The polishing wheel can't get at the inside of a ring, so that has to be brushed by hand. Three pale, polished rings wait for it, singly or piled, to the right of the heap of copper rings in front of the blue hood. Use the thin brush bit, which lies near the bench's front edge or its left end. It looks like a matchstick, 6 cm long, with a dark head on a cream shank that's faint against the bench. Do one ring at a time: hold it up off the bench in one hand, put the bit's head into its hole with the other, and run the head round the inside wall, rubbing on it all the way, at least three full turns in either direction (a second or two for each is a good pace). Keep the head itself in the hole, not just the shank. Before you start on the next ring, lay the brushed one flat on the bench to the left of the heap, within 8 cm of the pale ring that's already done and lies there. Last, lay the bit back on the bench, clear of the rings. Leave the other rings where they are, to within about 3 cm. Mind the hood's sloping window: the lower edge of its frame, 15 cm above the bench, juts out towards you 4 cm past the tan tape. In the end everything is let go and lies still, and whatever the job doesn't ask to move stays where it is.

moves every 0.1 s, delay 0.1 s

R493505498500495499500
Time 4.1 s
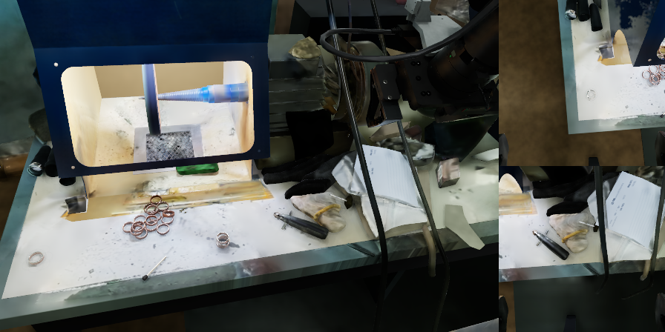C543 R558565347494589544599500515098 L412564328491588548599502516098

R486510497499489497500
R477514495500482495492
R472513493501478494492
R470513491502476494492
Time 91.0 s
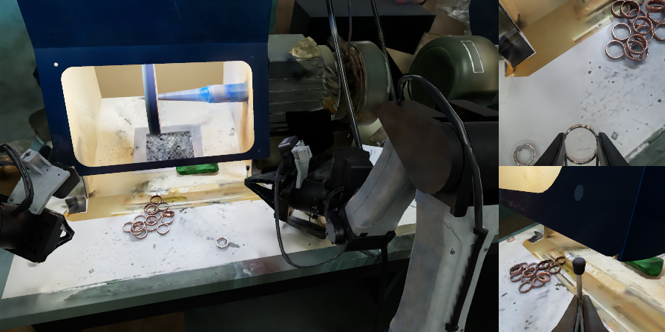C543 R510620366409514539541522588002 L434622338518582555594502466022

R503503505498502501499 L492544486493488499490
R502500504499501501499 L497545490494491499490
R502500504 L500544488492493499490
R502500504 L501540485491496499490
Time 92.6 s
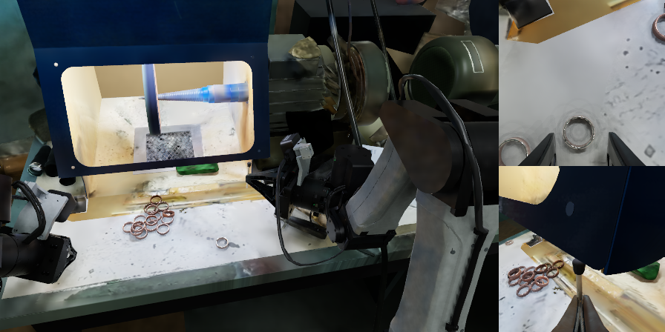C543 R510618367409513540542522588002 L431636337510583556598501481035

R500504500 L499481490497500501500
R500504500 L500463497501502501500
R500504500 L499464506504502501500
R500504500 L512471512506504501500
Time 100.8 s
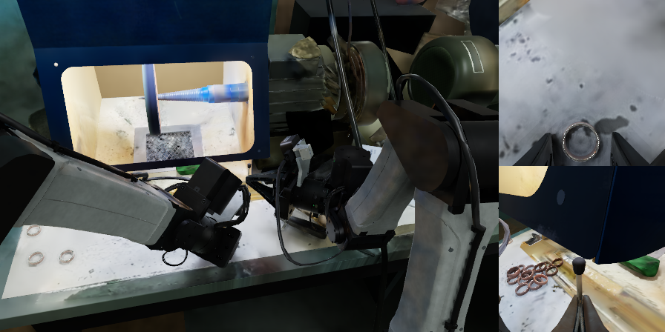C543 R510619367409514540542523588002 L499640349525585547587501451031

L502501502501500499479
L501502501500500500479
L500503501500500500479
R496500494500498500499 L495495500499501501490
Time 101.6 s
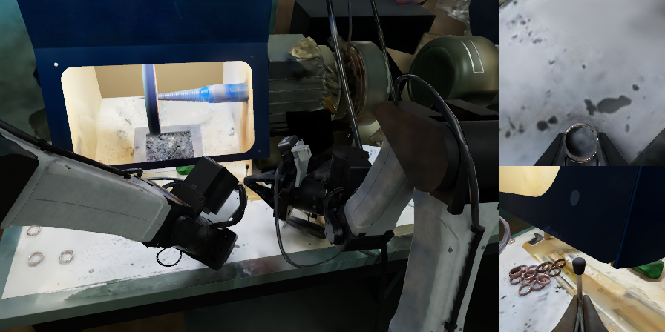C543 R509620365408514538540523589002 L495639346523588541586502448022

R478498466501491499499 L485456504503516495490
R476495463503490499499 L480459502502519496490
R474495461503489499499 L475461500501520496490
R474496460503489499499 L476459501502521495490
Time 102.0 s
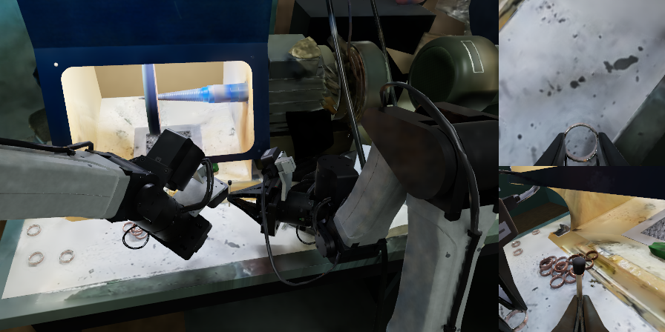C543 R501621356405515528531526592002 L486630343528590533579498438022

R475496460503489499499 L476458501503523494490
R476496460503490499499 L477460501503523494490
R477502464500491498499 L481455503503524494490
R479508468497492496499 L486451505501526495490
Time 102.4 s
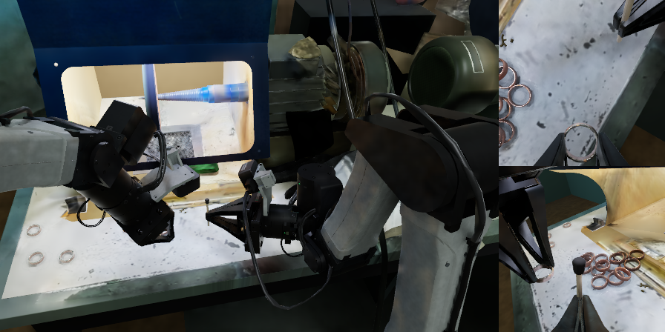C543 R492621345403516516520526595002 L475623340534592520567492426022

R480513471493492494499 L499453510504524494490
R481516471492493493499 L510463513506521494490
R478502483500493498499 L511481508504514496490
R477492494505494502499 L507491505502508497490
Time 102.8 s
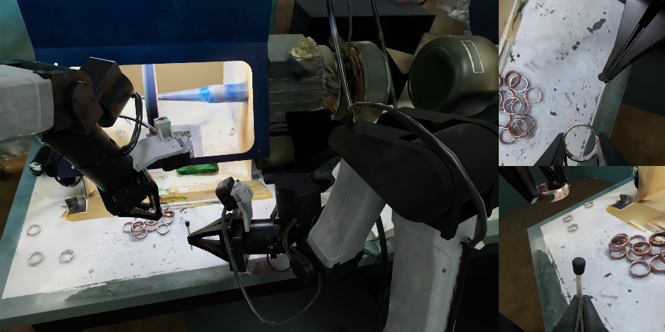C543 R486626337403523506514533593002 L474610341540591512551489415022

R478488501507496503499 L504494505502504497490
R481492501506496502499 L503494504501503497490
R484494499505497502499 L503494504501502497490
R489496499503497501499 L503494504501502497490
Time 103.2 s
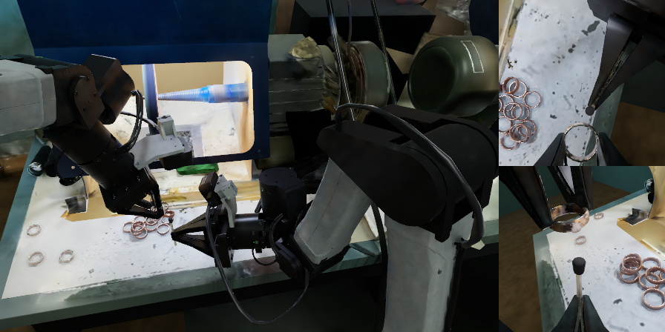C543 R480623337402520503509528596002 L474609341541591511547490412022

R491497498503498501499 L504493505502501497490
R491497499503498501499 L504492506502501497490
R490497499503498501499 L504491506503500497490
R490496499503499501499 L504490507503500497490
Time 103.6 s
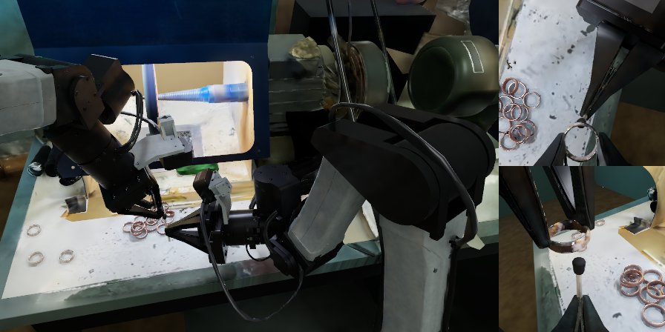C543 R477622338402518502507525596002 L474609341541591511547490412022

R490495500504499502499 L504489508504500497490
R492497499503499501499 L504489508504500497490
R494499498 L504489508504500497490
R496500497 L504489507503500497490
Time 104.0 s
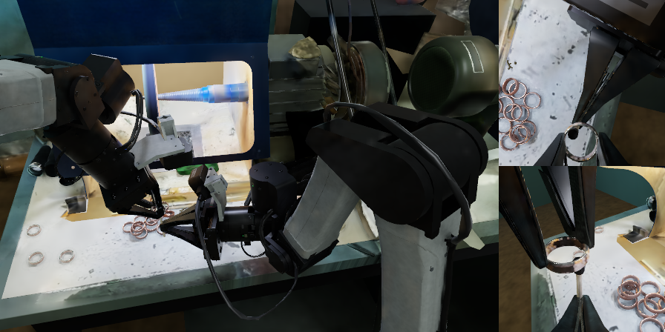C543 R475620339401516503507522597002 L474609341541591511547490412022

R496500496 L504489507503500497490
R496500496 L504489507503500497490
R496500496 L504490507503500497490
R496500496 L504490506503500497490
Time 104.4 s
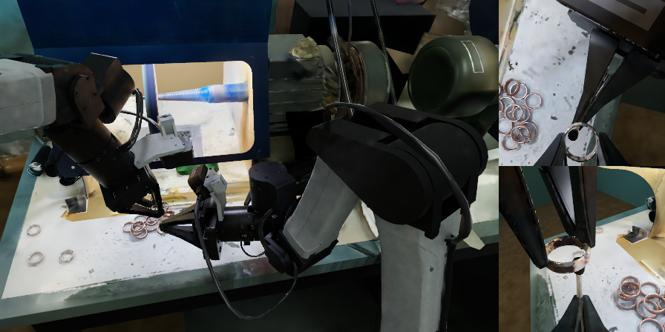C543 R475620339401516503507522597002 L475609341541590512547490412022

R496500496 L503492505502500497490
R498500497 L503493504502500498490
L503493504502500498490
L503494504502500498490
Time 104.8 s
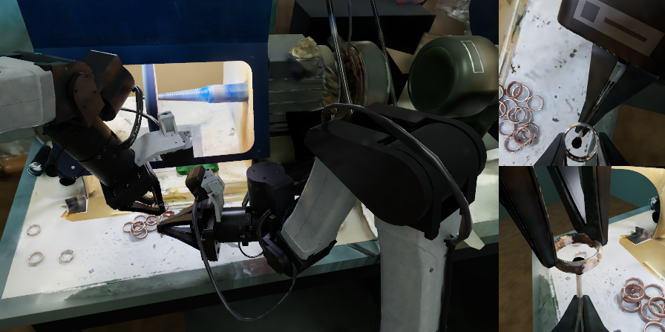C543 R474620338401516502506522597002 L475608341542590512547490412022

L503494504
L502494504
L503494504
L503494504
L503494504
L503494504
L503494504
L502494504
L502496502
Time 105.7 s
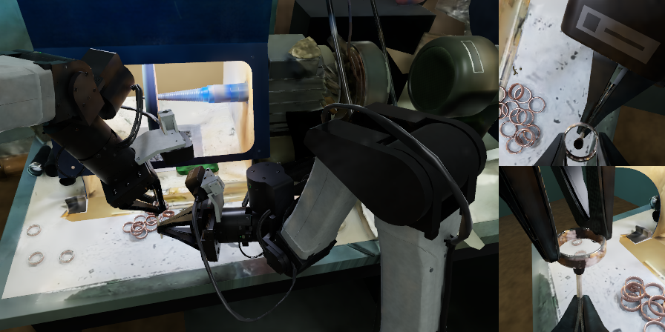C543 R474620338401517502506522597002 L475607342542590513547491412022

L501497501
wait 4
R505497502500499502499
R509494504501499502499
R510493505501498503499
R509490506504499504499
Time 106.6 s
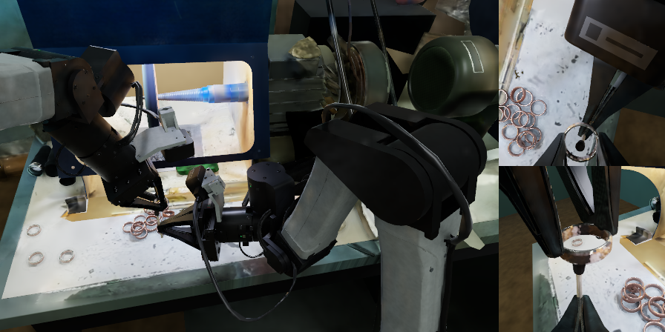C543 R475620339401516502505522597002 L476607342543589514546491412022

R506486505506499505499
R503487504506499504499
R503489504505500504499
R501491503504500503499
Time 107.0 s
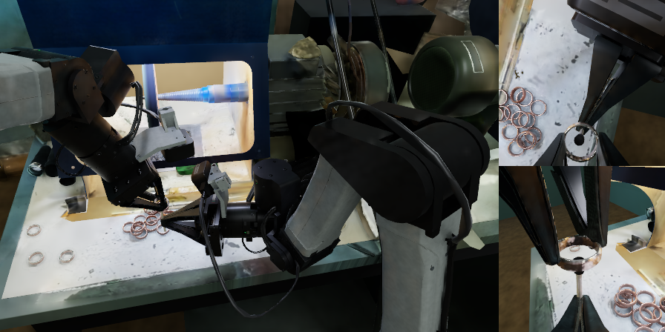C543 R476618340401513502505518598002 L476607342543589514546491412022

R500494501503501502499
R500496501
R501497502
R502497502
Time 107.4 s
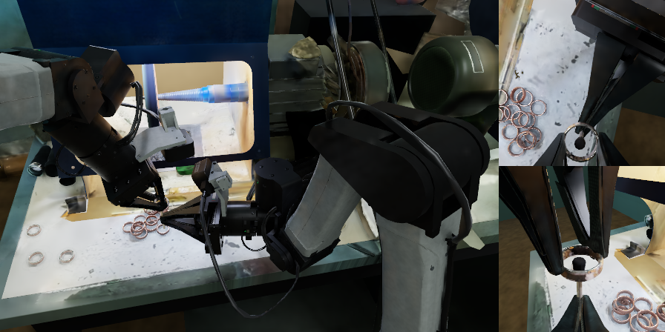C543 R476617340401511503504515599002 L476607342543589514546491412022

R502497502
R502497502
R502497502
R502497502
R502498502
R501499501
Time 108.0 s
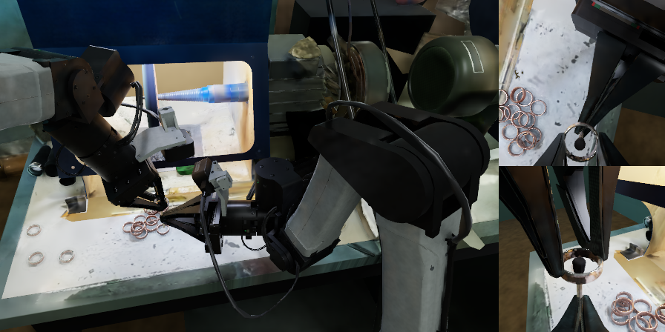C543 R476616340401510503504515599002 L476607342543589514546491412022

hold
hold
R499498494500497501499
R496496489501494501499
R493499493500499500499
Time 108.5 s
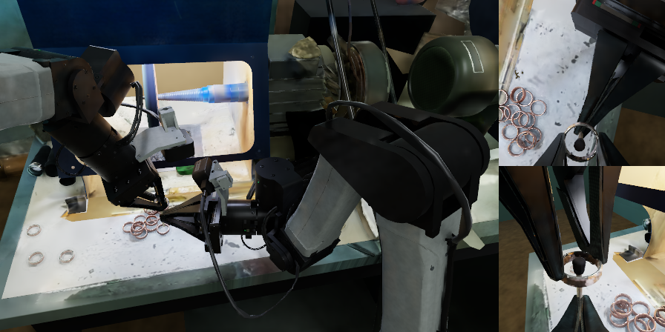C543 R476616340401510503504514599002 L476607342543589514546491412022

R490500499501504499499
R494502508500508498499
R499503514500511498499
R506501513500506499499 L503499499
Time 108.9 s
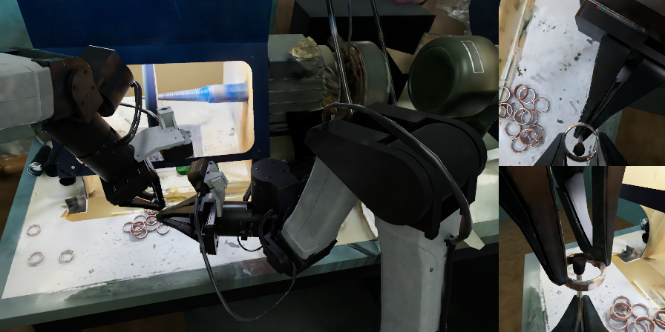C543 R474616341401511507508513599002 L475607343542590514547492412022

R511500511499503500499 L502500499
R513498505499498501499 L502500498
R515498501498495501499 L502500498
R514497496498492502499 L501501498
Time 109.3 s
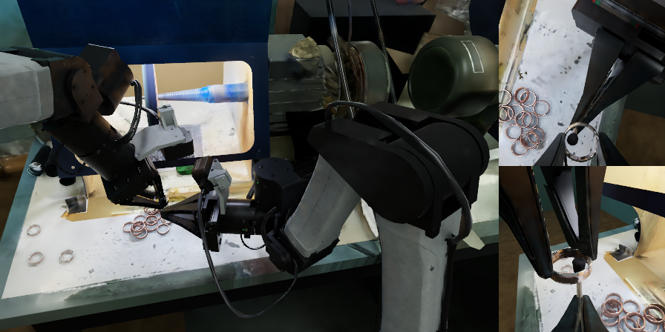C543 R476616342401510507509513599002 L475606343543589515547492412022

R513497492498490502499 L499502498
R508497487498488502499 L498503498
R504497482498487501499 L497503498
R496499484499492500499 L495504499500499503490
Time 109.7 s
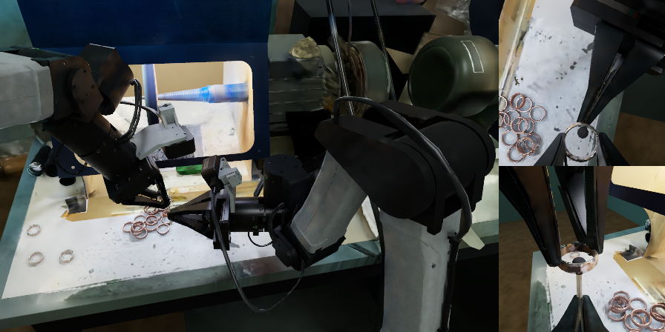C543 R479615341400509499501514599002 L477606343546588514545490411022

R490500487499496500499 L495504499500499504490
R487500492501500499499 L494505499500499504490
R485501496501504499499 L494505500500499504490
R486502501501506498499 L494505500500499504490
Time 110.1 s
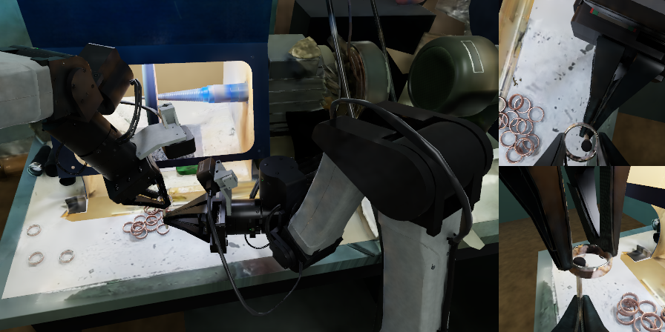C543 R477615339400509499500515599002 L477605343546588514545490411022

R487502503501508498499 L496505500499499503490
R493501508501509499499 L498504499
R499500515501510499499 L499504499
R508500517500508500499 L498504499
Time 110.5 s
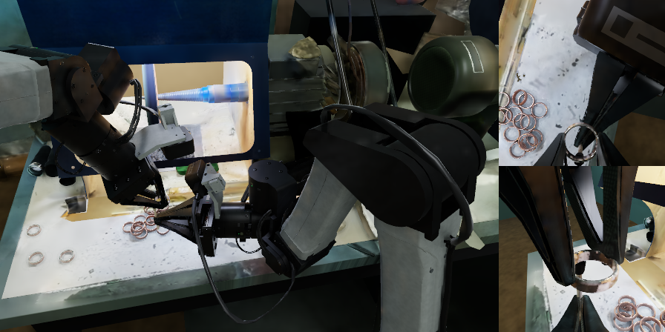C543 R473616340401511506507513599002 L476606343544588515546491412022

R512499512499503500499 L498504499
R515498506499498501499 L498504499
R516497501499494502499 L497505499
R513496492499489502499 L497505499
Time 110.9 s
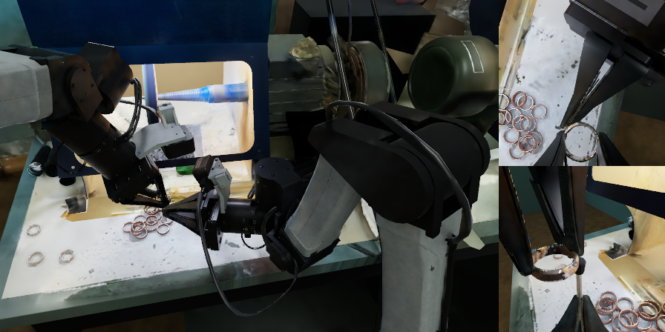C543 R476616344401511511512513598002 L476605343545588515546491412022

R511496486498486502499 L497505499
R505496479498485502499 L497505499
R500496474499484502499 L497505499
R493497476499488501499 L497505499
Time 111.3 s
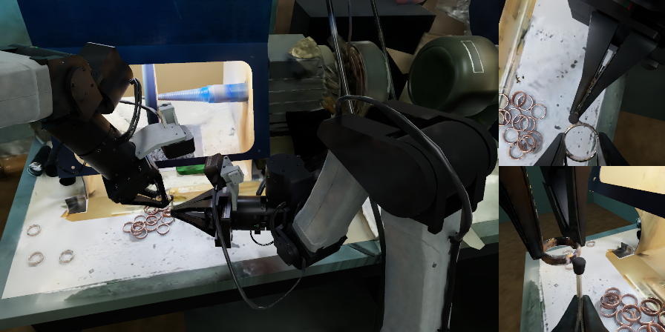C543 R480616343401509503505515599002 L476605343545588514546491412022

R488499480500492500499 L497505500
R484500483500496500499 L499504500
R481500486501499499499 L500503500
R481501489501501499499 L503502500
